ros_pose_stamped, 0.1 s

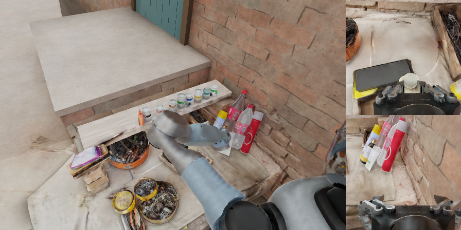R 303 -334 232, 79 21 -58, 26 -97 0, 104. L 605 200 152, 57 26 -78, 43 -90 2, 27. Camera -143 393 1099, 72 -7 -69, -8 -100 1
right_pose: {position: {x: 0.3026, y: -0.3342, z: 0.2321}, orientation: {x: -0.882, y: -0.116, z: -0.453, w: 0.059}}
right_gripper: {position: 0.1036}
left_pose: {position: {x: 0.6051, y: 0.1998, z: 0.1516}, orientation: {x: -0.920, y: -0.210, z: -0.325, w: 0.065}}
left_gripper: {position: 0.0268}

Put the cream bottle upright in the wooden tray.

left_pose: {position: {x: 0.6071, y: 0.1981, z: 0.1417}, orientation: {x: -0.920, y: -0.210, z: -0.324, w: 0.064}}
left_gripper: {position: 0.0152}
